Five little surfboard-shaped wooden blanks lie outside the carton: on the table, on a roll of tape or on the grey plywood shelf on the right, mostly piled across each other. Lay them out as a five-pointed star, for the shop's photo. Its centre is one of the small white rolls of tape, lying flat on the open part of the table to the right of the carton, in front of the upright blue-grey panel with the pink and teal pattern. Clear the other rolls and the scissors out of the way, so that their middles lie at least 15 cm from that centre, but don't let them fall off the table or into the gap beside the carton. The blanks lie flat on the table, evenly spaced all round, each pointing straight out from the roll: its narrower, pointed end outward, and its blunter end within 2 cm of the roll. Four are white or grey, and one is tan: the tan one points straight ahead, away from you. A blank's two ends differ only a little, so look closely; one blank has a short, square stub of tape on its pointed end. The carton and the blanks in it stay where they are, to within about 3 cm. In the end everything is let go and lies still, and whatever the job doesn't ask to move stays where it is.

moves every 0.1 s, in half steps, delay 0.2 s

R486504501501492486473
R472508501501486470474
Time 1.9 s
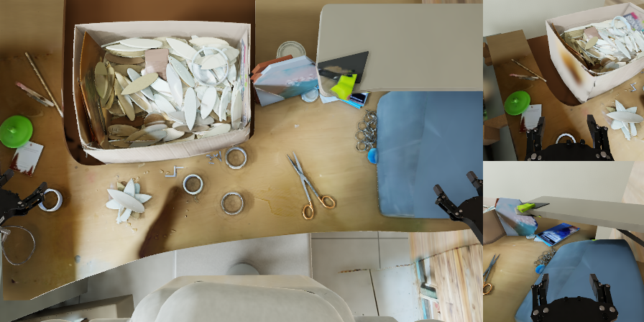C580 R608713279464531588593502537070e582674159 L387711278529558576594498465071e411670157

R462508502500480464482
R462508502502478466495
R464508502503478468500
R462508502503478468500
R462506502503476468500
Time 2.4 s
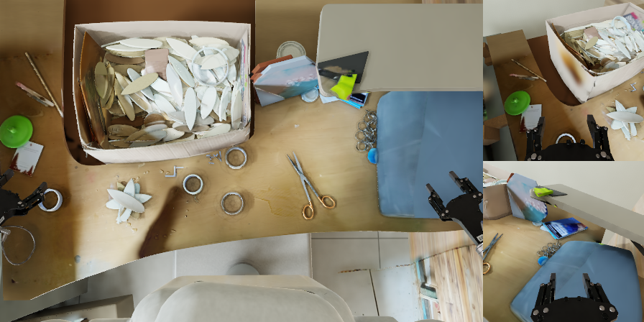C580 R600716279461541583583476551045e583672158 L387711278529558576594498465071e411670157

R462508502503476468500
R462508504503476468500
R460506502505474470500
R462506502505474470500
R464508502503474470500
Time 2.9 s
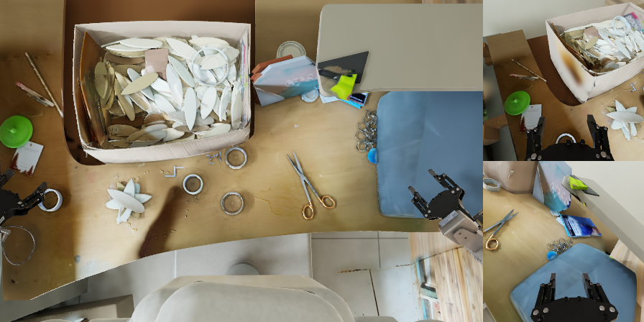C580 R591719280458551575559453565045e585671158 L387711278529558576594498465071e411670157

R462506504505474470500
R462506504505472470500
R462506502503472472500
R462504504503470474500
R460504504503466480500
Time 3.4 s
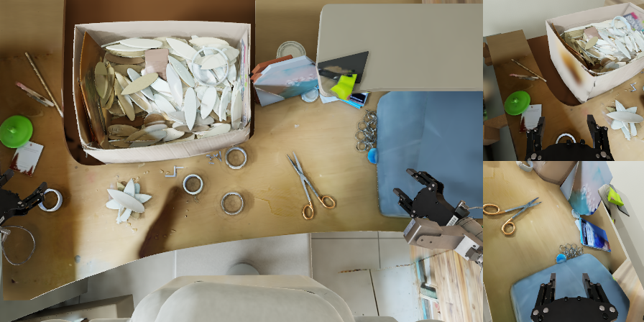C580 R583722279457561566528439574045e589670160 L387711278529558576594498465071e411670157

R462506504499464482500
R464508504497464482500
R466508504497464480500
R466508504499464480500
R464506504499464478500
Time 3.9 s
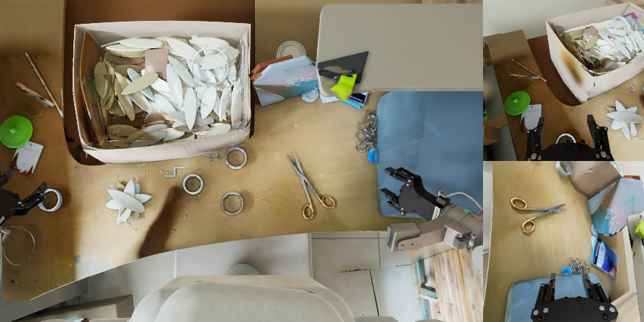C580 R574724280451570552494438578045e598669167 L387711278529558576594498465071e411670157

R464506502499464478500
R464504504499464478500
R468506503499466476500
R468504503499466476500
R468504501501466476500
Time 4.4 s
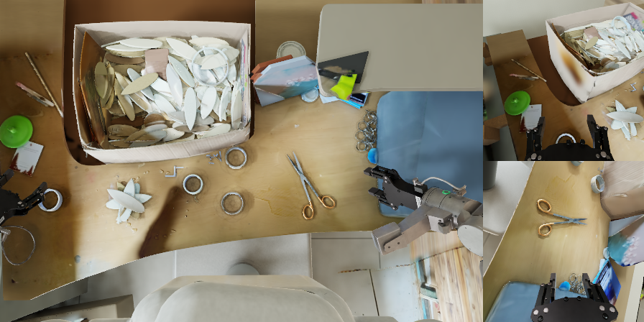C580 R567726280452581535459444572045e609667178 L387711278529558576594498465071e411670157

R468506503501466476500
R468506503501466476500e549464572
R470504503503466474500e550454578
R470506501505466474500
R468506501505466476500
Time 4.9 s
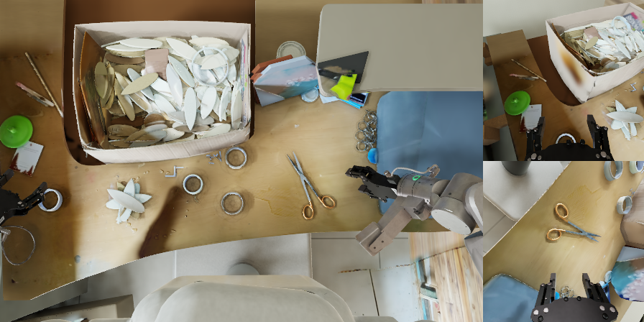C580 R559728280463590523429457556045e619662194 L387711278529558576594498465071e411670157

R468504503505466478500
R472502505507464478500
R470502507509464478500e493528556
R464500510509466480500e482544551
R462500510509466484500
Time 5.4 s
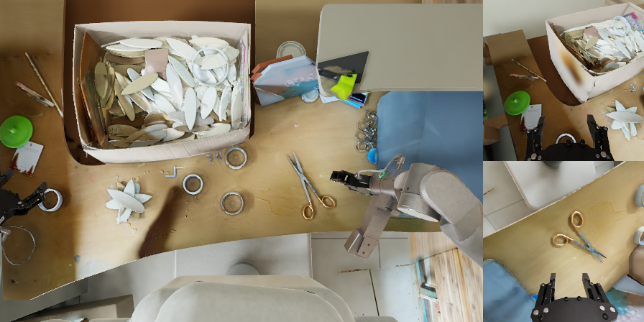C580 R553731279477596517409473530045e623659211 L387711278529558576594498465071e411670157

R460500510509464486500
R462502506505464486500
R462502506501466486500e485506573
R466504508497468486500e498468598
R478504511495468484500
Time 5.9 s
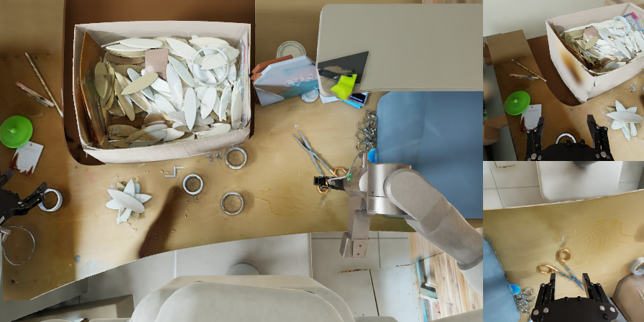C580 R544733279486598515401486499045e618668223 L387711278529558576594498465071e411670157

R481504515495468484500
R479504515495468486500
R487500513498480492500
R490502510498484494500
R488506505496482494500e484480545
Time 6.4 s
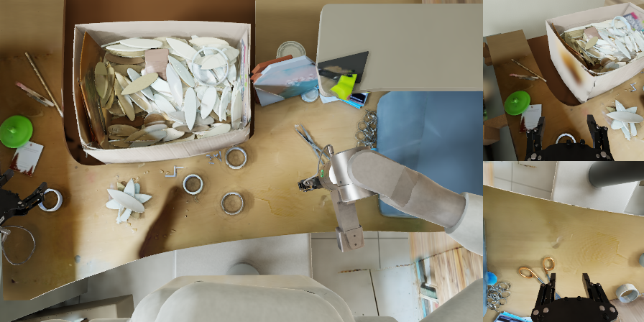C580 R539734280494600508403496475045e615661243 L387711278529558576594498465071e411670157

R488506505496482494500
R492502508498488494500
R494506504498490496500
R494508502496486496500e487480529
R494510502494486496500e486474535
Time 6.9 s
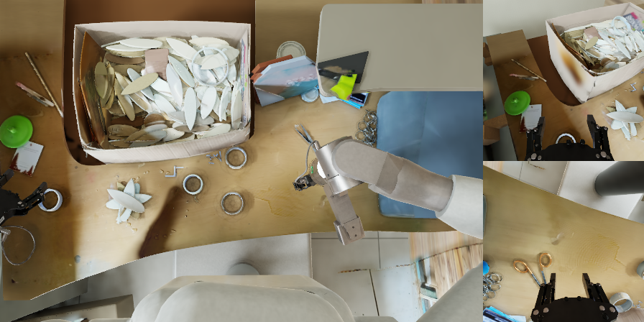C580 R537736281498600503407499463045e612658251 L387711278529558576594498465071e411670157

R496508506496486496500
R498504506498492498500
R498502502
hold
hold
